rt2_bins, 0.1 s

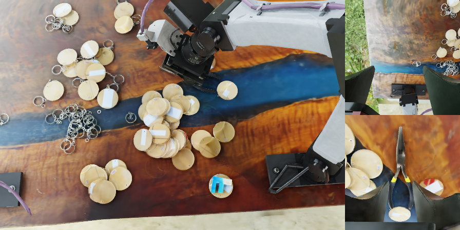R 246 -121 18, 13 33 -94, 92 -39 -1, 41. L 278 426 313, 51 2 -86, 1 -100 -2, 87. Camera -104 -51 715, 34 -3 -94, -7 -100 0

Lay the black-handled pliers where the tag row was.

0 128 128 128 128 129 128 166 128 128 128 128 128 128 0
